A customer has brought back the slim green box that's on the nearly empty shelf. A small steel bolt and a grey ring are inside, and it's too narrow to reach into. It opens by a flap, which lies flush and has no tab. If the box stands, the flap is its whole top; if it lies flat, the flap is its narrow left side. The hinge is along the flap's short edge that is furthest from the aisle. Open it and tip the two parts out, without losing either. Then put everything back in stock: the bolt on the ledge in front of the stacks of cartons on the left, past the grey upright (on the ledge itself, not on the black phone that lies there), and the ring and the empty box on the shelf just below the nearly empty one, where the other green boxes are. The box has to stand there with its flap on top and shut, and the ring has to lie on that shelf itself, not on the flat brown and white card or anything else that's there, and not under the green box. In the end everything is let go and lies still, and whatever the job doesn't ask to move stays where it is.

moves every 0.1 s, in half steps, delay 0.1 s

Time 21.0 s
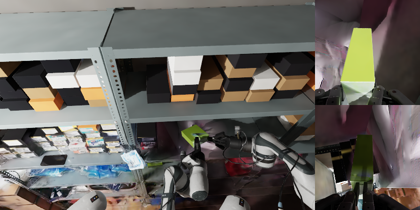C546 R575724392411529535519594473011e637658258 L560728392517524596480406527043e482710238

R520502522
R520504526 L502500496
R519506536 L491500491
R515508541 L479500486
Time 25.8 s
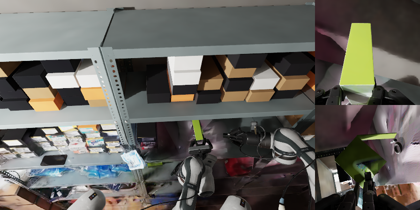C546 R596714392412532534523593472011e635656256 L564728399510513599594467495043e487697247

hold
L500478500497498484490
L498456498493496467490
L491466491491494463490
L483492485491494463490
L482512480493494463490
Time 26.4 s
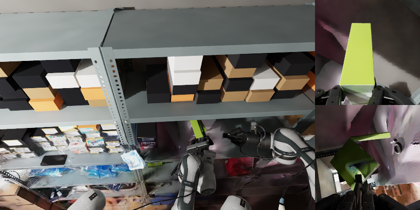C546 R596714392412532534523593472011e635656256 L563722398509515598582443501043e486694245

L482510480493496463490
L479506482491496463490
L479506484491496463490
L479510482491496465490
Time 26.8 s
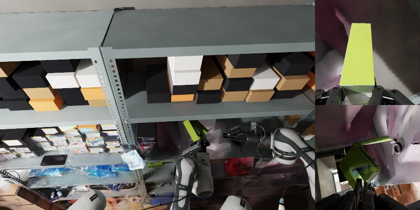C546 R596714392412532534523593472011e635656256 L560723395510517598565424507043e484695242

L481510482491496465490
L479508482491494463490
L481508482491494463490
L482510480493496463490
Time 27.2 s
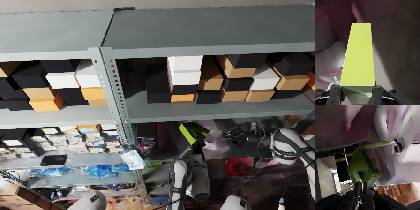C546 R596714392412532534523593472011e635656256 L556724392511520597541410514043e482695238

L482510480493496463490
R490520519498492504500 L481508484493496469490
R481538541497486508500 L487506487494496475490
R475550560499482510500 L489506489494498477490e491524487
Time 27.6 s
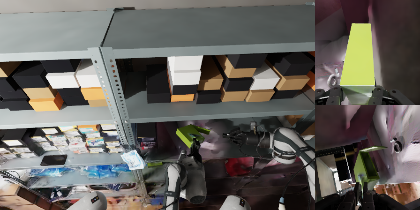C546 R595716393410531531522593472011e636657259 L553726388513522597517403520043e480697234

R487532541500490506500 L493506493497500488490e493528489
R488520529500496502500 L489506491497498484490
R477518530500498502500 L487506487494496473490
R467524539 L487502489494498477490
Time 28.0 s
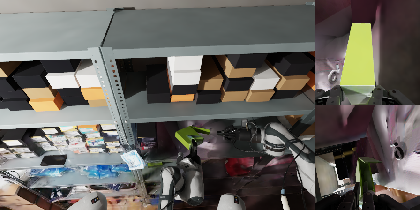C546 R590723402407527524520594472011e642664273 L552727387514523596501403523043e478701232

R464526551 L485506487496498478490e487518485
R466520547 L485508487494496471490e487530485
R471514536 L487506487496498478490
R476506504 L512504505499500492490
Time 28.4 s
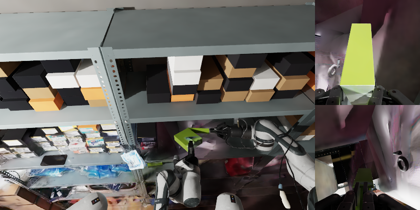C546 R582728411406526523520594472011e644668282 L549728384516524596482405527043e477703230

R484494473 L536496525
R486488455 L549498536
R481488458 L547498536e527530540
R482492470 L532500521e516530525
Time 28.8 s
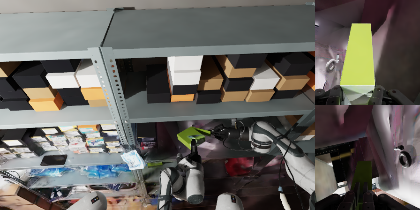C546 R578728406406526523519594472011e643667279 L556727389517524596480406527043e479705234

R486492477e498496476 L523502512
R488494479e500498478 L511500507
R488496481 L505494506
R509496491500500500540
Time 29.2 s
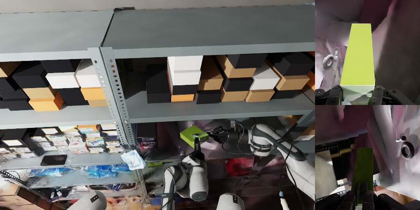C546 R575727402406526524519594472011e643666275 L560728391517524596480406527043e482709238

R525492494500498500540
R522492498500498500540
R510496499500500500540
R477502490500500500540
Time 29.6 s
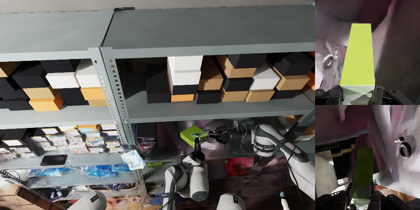C546 R579726401406526523519594473038e643666273 L560728391517524596480406527043e482709238

R461504487500500498531
R469502489500502498521
R477500492502502500511
R479500490
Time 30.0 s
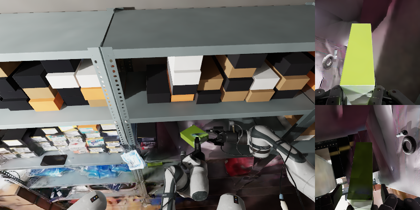C546 R572727399406526523520594472074e643665273 L560727391517524596480406527043e482709238

R471502488
R482500495
R490496495
R490498495
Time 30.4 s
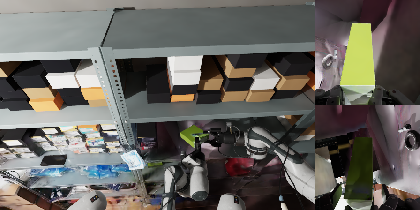C546 R568727398406526523520594473073e643665272 L560727391517524596480406527043e482708238

R485500493
R484500495
R486498495
R488498495
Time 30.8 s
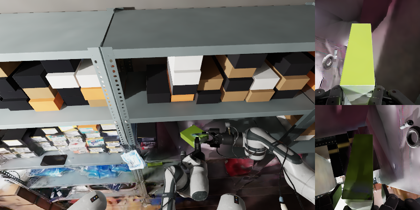C546 R565728397406526522519594473073e643665271 L560728391517524596480406527043e482708238

R490498495
R496498498500502500460
R500498500500502500460
R502498500500502500460
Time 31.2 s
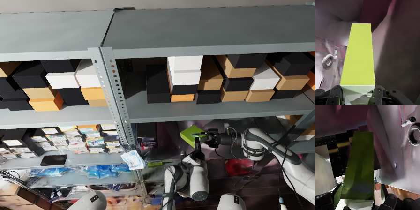C546 R564728396406526523519594473065e642665271 L560728391517524596480406527043e482708238

R500498498500500498460
R500498498500500498460
R500500498500500500460
R500500498500500500460
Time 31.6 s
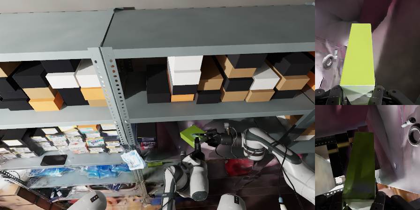C546 R564727396406527523520594473044e642664271 L560728391517524596480406527043e482708238

R500500498500500500460
hold
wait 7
L498500502500500500520
L498500502500500500520
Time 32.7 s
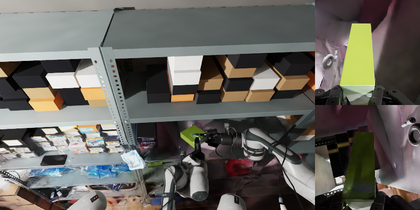C546 R564727396406527523520594473044e642664271 L560728391517524596480406527043e482708238

L498500502500500500520
L502504498500500502512
R502498504 L504506496
R500498504 L502506496
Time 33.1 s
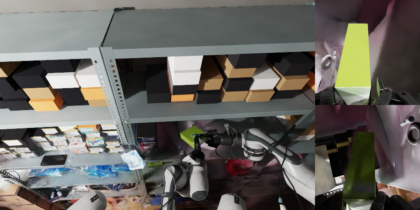C546 R564728396406527523520594473044e642664271 L560727392517524596480406527063e482708238

R500498504
R500498504
hold
hold
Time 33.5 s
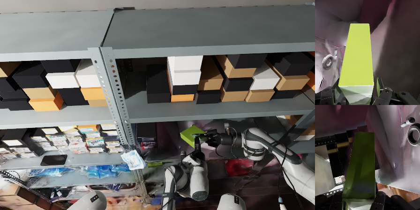C546 R564728396406527523520594473044e642664271 L560728391517524596481406527063e480709236

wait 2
L494492471
L491484443
L484480422
L486488449
R522492480509494493490 L490492471
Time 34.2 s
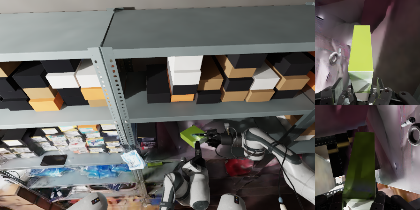C546 R564728396406527523520594473044e642664270 L558725380517524596481406527063e475709230

R542486459519488486490 L496490478
R546484454517490485490 L496490472
R538490449517490485490 L494496479
R531500446521486484490
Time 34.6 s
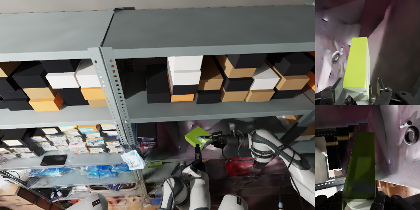C546 R572725388408532520530594488044e640661262 L557723374517524596481406527063e471709226

R528500454515488485490 L501500508
R532498450515490485490 L506500502
R531502444520486482490
R526502452515490485490
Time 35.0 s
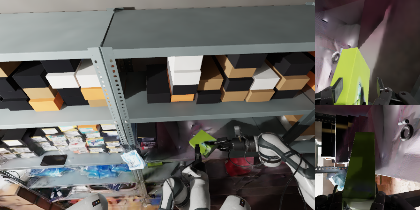C546 R577725380410539517540592502044e637660254 L557723375517524596481406527063e471709226

R531502446515490487490
R529504442521486484490
R524500450515488485490
R530498450517490487490
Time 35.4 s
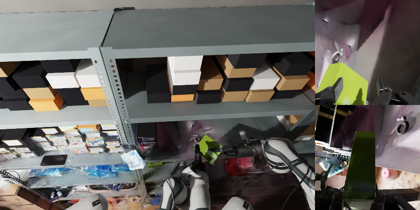C546 R584725369413547515549585518044e633659245 L557723375517524596481406527063e471709225

R533502447521486484490
R528500452515490487490
R528506450517492485490 L492504501495510512478
R528516448522486482490 L484510501492518523478
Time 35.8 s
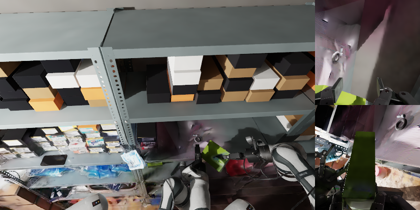C546 R591725359417554516556575535044e627661233 L557724375518525595485405527059e471706225

R521512464513490487490 L486506501493514515481
R519522465513492489490 L488504499495514516491
R519540467519486484490 L490516497494518526500
R519560465522488482490 L480514500490522527500
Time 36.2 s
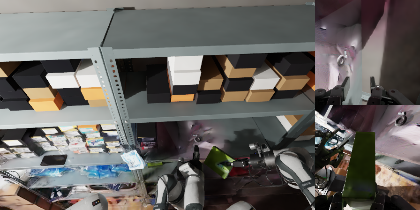C546 R596729352421560516559565547043e623663227 L554725374523531592501405532040e472693226

R517564469521490486490 L480504502490522525500
R507548485513492491490 L490508499495514516500
R504550494509494491490 L490512497495512514500
R506560500511492489490 L492510497497514518500
